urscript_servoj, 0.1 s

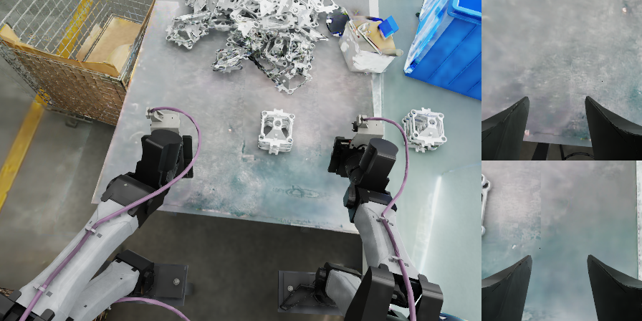R joints -12 71 31 7 -10 -6, 339 -278 106, 84 -1 -54, -1 -100 -1, 58. L joints -23 59 41 -24 -19 -16, 284 163 150, 77 3 -64, 4 -100 -1, 58. Camera -24 -14 875, 39 2 -92, 5 -100 1
servoj([-0.2178, 1.2368, 0.5349, 0.1174, -0.1734, -0.1049]) # right
rq_move(86) # right
servoj([-0.3941, 1.0319, 0.7116, -0.4247, -0.3305, -0.2796]) # left
rq_move(85) # left

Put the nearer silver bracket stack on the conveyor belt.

servoj([-0.0848, 1.1731, 0.5038, 0.0948, 0.0069, 0.0024]) # right
rq_move(85) # right
servoj([-0.3067, 0.9924, 0.7050, -0.4442, -0.2246, -0.1947]) # left
rq_move(84) # left
